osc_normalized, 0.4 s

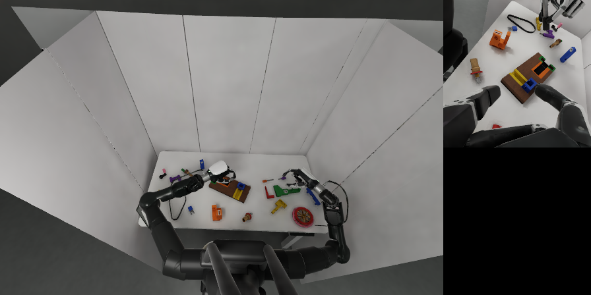R 408 -308 307, -3 85 -52, 90 25 36, 38, tips -9 119 178, -7 180 178, -9 119 108, -35 125 113, -59 129 105. L 439 -17 258, -7 -63 -77, 47 -70 53, 19, tips 7 129 179, 7 171 178, 12 121 112, 39 124 115, 64 129 106. Camera -107 55 1200, 64 -1 -77, 1 -100 1

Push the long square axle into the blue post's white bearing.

[0.161, 0.579, -0.123, 0.257, 0.186, 0.418, 0.28, 0.000, 0.000, 0.000, 0.000, 0.000, 0.000, 0.000, 0.000, 0.000, 0.000, 0.000, 0.000, 0.000, 0.000, 0.000, 0.000, 0.000, 0.000, 0.000, 0.000, 0.000, 1.00, 0.000, 0.000, 0.000, 0.000, 0.000, 0.000, 0.000, 0.000, 0.000, 0.000, 0.000, 0.000, 0.000, 0.000, 0.000]
